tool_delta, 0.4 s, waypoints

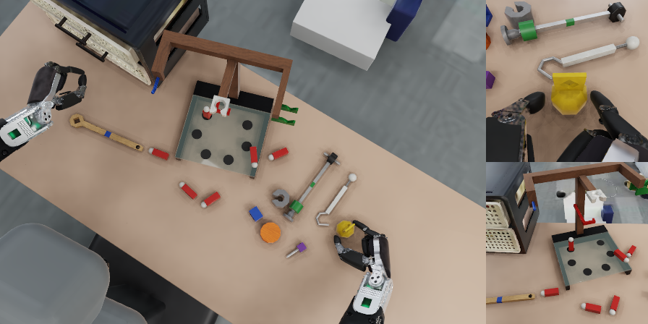R 264 1074 79, -45 65 62, 81 1 58, 50, tips 23 10 163, 10 71 151, -2 34 79, -16 33 80, -26 24 71. L -369 1002 449, 46 58 67, -28 -63 73, 0, tips -24 39 155, -10 47 144, 2 34 81, 17 32 80, 27 23 72. Camera 1097, 1 97 23, 100 -1 0

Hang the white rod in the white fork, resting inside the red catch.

R528504453503494485507t500500500i500500500 L500500500500500500500t500500500i500500500
